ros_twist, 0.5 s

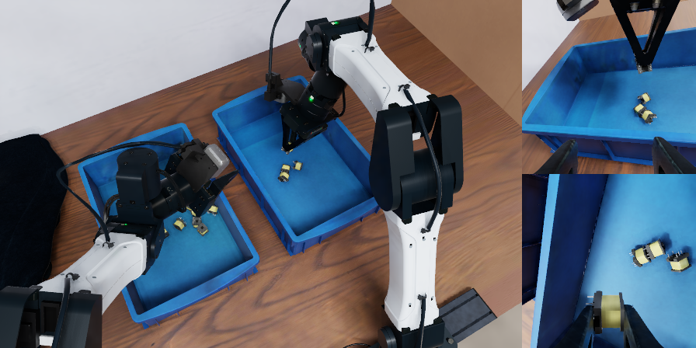R 406 -270 143, 5 39 -92, 26 -90 -36, 15. L 404 -128 168, 30 -91 -29, -94 -23 -25, 46. Camera -16 12 834, 47 -24 -85, -46 -89 0

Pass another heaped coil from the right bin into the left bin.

right_twist: {linear: {x: 0.006, y: 0.025, z: 0.030}, angular: {x: 0.13, y: 0.04, z: -0.04}}
right_gripper: {position: 0.009}
left_twist: {linear: {x: 0.015, y: -0.114, z: -0.005}, angular: {x: -0.26, y: -0.01, z: -0.12}}
left_gripper: {position: 0.046}
